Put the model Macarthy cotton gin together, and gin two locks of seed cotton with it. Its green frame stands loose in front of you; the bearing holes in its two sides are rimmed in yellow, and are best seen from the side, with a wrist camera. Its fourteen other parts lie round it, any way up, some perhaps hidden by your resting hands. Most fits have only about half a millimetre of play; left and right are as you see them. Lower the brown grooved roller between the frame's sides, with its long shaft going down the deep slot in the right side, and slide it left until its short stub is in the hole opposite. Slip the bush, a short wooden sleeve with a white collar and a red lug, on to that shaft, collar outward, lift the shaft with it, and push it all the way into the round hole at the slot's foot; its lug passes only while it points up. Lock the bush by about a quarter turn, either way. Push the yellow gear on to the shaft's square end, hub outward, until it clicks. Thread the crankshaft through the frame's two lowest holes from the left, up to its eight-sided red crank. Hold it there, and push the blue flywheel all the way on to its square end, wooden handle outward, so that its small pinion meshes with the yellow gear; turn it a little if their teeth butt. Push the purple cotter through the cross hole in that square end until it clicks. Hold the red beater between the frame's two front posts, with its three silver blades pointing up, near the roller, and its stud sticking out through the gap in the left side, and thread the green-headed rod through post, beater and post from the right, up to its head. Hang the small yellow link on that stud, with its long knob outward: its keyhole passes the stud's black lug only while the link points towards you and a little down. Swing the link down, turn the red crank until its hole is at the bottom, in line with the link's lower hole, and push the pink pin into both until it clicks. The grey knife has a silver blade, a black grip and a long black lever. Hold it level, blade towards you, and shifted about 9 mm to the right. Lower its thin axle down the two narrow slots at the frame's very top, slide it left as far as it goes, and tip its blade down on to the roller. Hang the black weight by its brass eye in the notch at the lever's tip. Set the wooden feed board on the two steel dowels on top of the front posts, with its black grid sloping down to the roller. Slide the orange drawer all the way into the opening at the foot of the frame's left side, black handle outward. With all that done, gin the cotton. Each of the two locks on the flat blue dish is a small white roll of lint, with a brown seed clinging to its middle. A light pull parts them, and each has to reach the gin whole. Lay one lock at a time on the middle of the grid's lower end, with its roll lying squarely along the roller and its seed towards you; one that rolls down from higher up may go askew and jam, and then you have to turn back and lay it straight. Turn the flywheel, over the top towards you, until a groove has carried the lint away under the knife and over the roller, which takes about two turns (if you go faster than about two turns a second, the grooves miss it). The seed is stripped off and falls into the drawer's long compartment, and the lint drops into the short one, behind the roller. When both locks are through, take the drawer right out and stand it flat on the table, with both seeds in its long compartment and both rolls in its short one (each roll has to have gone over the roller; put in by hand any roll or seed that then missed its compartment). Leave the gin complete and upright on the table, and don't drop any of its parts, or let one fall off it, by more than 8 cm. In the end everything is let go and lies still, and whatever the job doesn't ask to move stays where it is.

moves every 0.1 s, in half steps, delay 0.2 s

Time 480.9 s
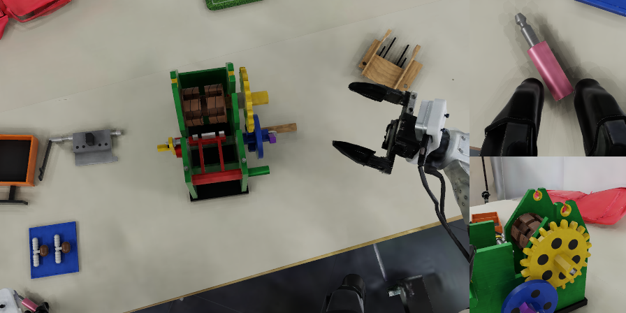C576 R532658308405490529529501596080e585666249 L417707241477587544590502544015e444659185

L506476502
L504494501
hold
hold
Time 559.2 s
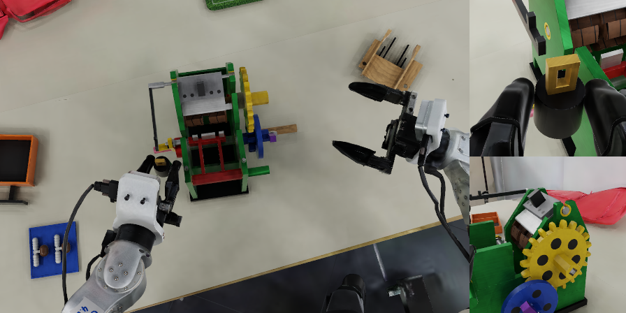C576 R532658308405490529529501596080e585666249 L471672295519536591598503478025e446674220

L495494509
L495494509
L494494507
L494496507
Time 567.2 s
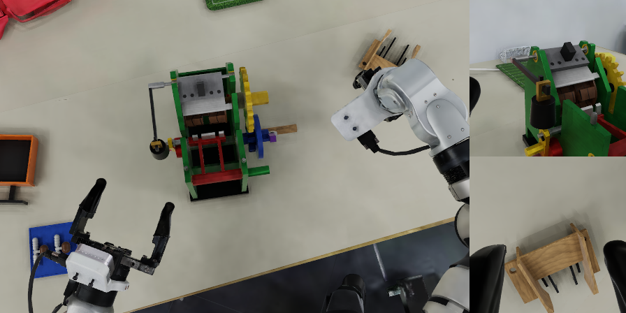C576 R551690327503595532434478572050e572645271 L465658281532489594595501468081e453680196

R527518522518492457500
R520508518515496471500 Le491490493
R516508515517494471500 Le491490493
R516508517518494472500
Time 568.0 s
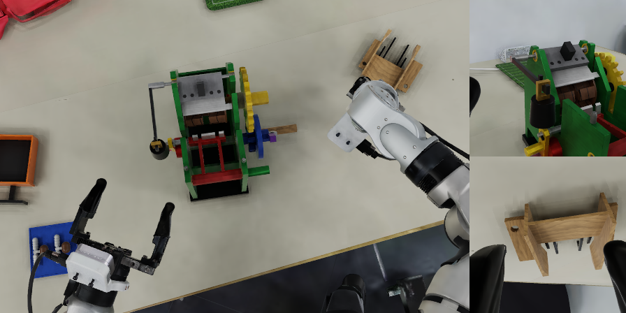C576 R557696331533581549422494562050e569649272 L465658281532489594595501468081e452679195

R501496519522488473500
R498496520525486470500
R498496516521488477500
R501490513514494487500
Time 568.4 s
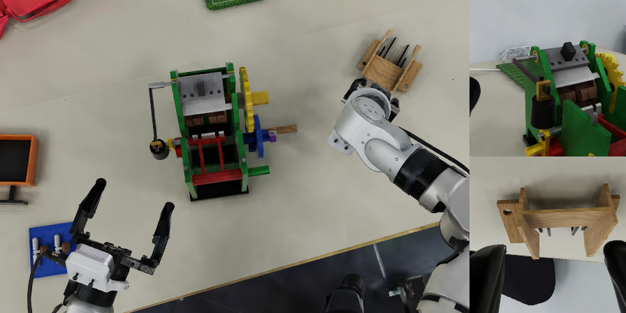C576 R557697332540571558418500557050e568651272 L465658281532489594595501468081e452679195

R502490509507498496500
R502490509
R502490509
R502492507
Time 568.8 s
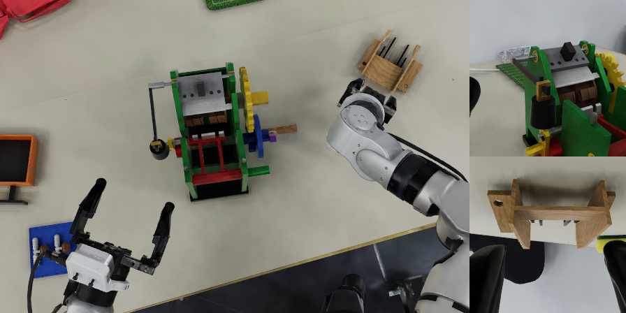C576 R556697333542565564416502554050e567652272 L465658281532489594595501468081e452679195

R500492506
R498494506
R499496504
hold
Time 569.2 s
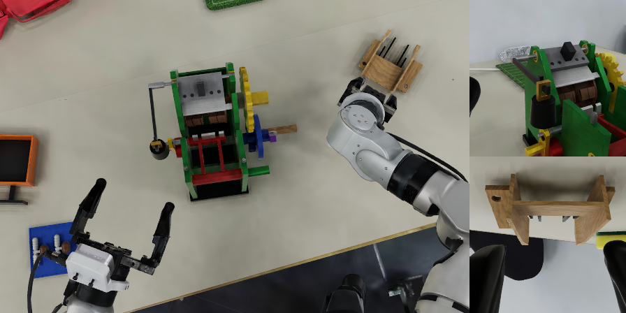C576 R556696334542563565415502553050e567652272 L465658281532489594595501468081e452679195

hold
hold
R521502512500500500470
R545504525499500502470
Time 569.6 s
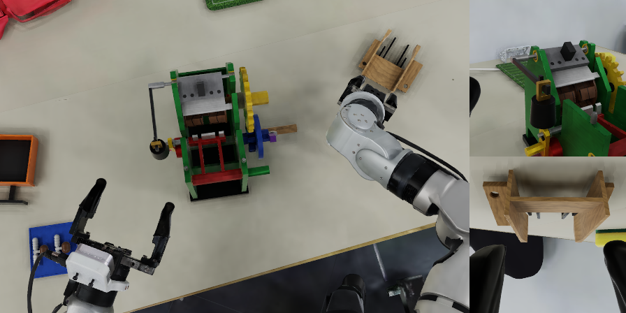C576 R556696334542563565415502553050e567652272 L465658281532489594595501468081e452679195

R561508534499500502482
R563512533
R548512522
R536518519
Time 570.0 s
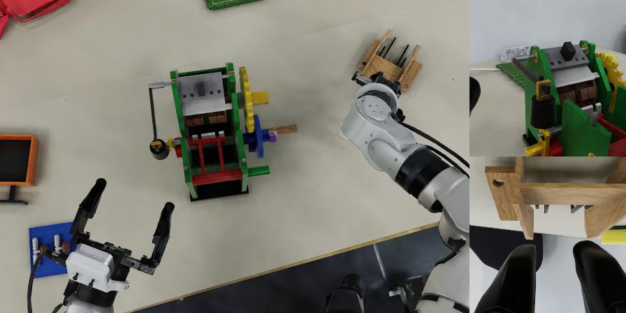C576 R564697340541562567415501552020e568652272 L465658281532489594595501468081e452679195

R522522517
R522522517
R523516515
R518516511
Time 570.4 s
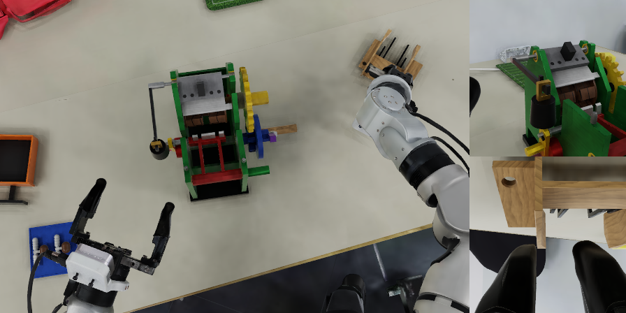C576 R568700343541563566415501552020e566653273 L465658281532489594595501468081e452679195

R513512506
R513510504
R511510505
R511512505
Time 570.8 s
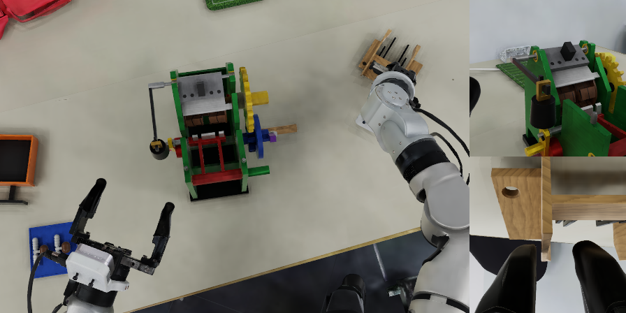C576 R570701345541563566415501552020e563655274 L465658281532489594595501468081e452679195

R513514506
R512510503
R512504501
R509500498
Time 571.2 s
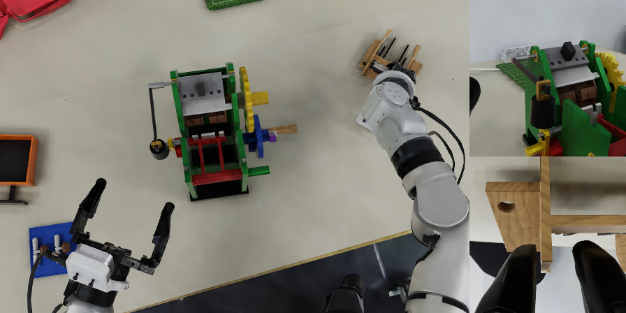C576 R570704346541563566415500552020e561656274 L465658281532489594595501468081e452679195

R504500499
R504500499
R507500498
hold
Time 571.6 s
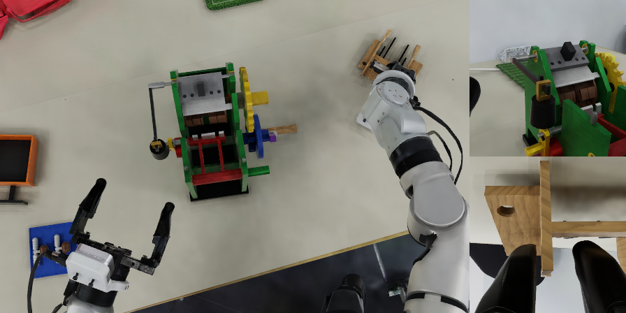C576 R571704347541563566415501553020e560656274 L465658281532489594595501468081e452679195

hold
R504500499
hold
hold
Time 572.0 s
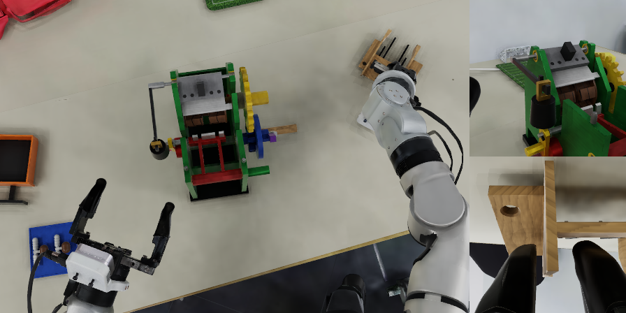C576 R571704346541563566415501552020e560656274 L465658281532489594595501468081e452679195

hold
hold
R500500500500500500479
R500500500500500500479
